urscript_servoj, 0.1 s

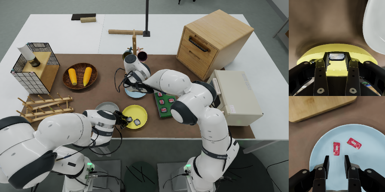R joints 41 32 -5 -93 -10 134 66, 591 49 52, 24 1 -97, -34 -94 -9, 31. L joints -19 -16 -36 -163 -124 161 -53, 290 88 20, 29 -57 -77, 89 46 0, 37. Camera -156 -12 1037, 53 -2 -85, -1 -100 2
servoj([0.7083, 0.5607, -0.0834, -1.6210, -0.1699, 2.3311, 1.1591]) # right
rq_move(165) # right
servoj([-0.3265, -0.2812, -0.6271, -2.8496, -2.1570, 2.8120, -0.9239]) # left
rq_move(147) # left

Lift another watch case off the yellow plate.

servoj([0.6215, 0.7248, -0.0179, -1.3119, -0.0268, 2.0140, 1.0267]) # right
rq_move(170) # right
servoj([-0.3292, -0.2861, -0.6251, -2.8528, -2.1517, 2.8109, -0.9309]) # left
rq_move(255) # left
